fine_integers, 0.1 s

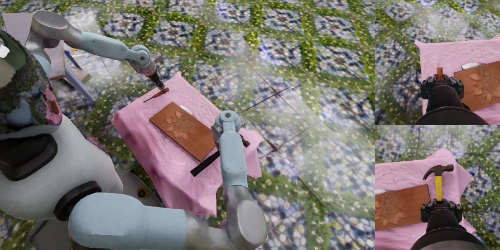R 522 -182 38, 9 3 -100, -14 -99 -4, 24. L 570 300 43, 28 -11 -96, -18 -98 6, 24. Camera 96 -389 989, 37 38 -85, 72 -69 0
52164,-18197,3798,-30930,2179,-1393,2373,57036,30033,4290,30116,-2640,4389,2388

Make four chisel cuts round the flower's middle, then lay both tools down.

52126,-18761,2236,-31058,2221,-1250,0,57268,29701,2796,30098,-2681,4372,0
